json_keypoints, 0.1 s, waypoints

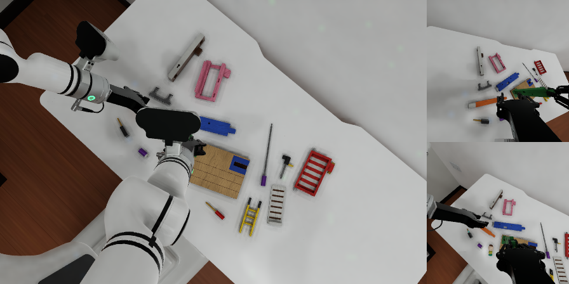R 342 87 200, 30 24 -92, 61 -79 0, 12. L 341 221 164, 34 -37 -87, -7 -93 36, 49. Camera 319 -14 843, 9 9 -99, 68 -73 0
{"right": {"points": [306.0, 58.0, 310.7, 332.4, 99.5, 200.1, 352.1, 74.3, 200.0]}, "left": {"points": [300.6, 265.1, 267.8, 338.5, 189.2, 176.2, 343.2, 253.3, 151.0]}}

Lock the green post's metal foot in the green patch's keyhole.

{"right": {"points": [304.8, 57.7, 310.9, 334.9, 94.6, 200.2, 347.1, 78.8, 200.1]}, "left": {"points": [301.4, 265.1, 267.3, 339.1, 189.1, 175.7, 343.8, 253.7, 150.4]}}
